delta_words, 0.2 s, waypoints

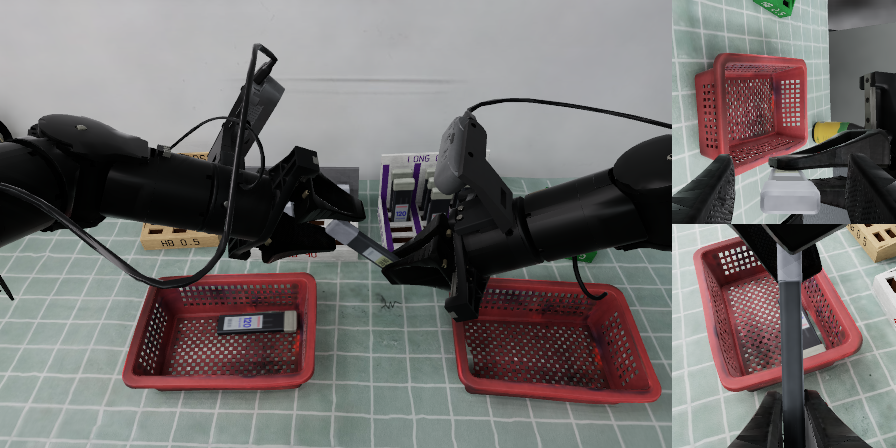R 55 349 271, -78 61 17, 27 6 96, 8. L -5 312 293, 83 51 21, 53 -84 -8, 45. Camera 553, -1 73 68, 100 2 0

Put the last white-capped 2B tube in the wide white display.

R tipaway 0 close 8 L right 2 down 2 near 4 cw 2 close 42
